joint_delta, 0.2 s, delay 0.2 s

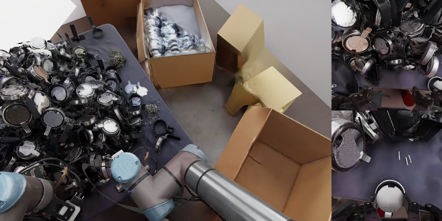R joints 125 -65 104 -132 -88 186, 404 153 46, 1 5 -100, 50 -87 -4, 56. L joints 76 -108 128 -111 -90 143, 361 354 180, 0 0 -100, 40 -92 0, 88. Camera 293 46 881, 43 -6 -90, -13 -99 0

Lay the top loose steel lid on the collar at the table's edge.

R500513505482499501489 L500500500500500500499
